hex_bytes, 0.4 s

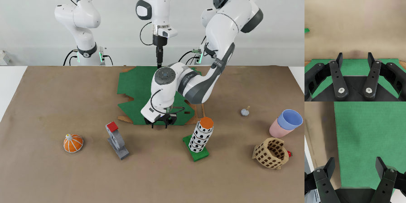R 52 786 806, 0 94 -34, 0 -34 -94, 75. L 50 832 456, 0 100 1, -100 0 1, 59. Camera 878, 2 81 58, 100 -2 0

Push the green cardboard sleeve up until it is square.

7FF7E78978008008002587B07FB8AA800800800511
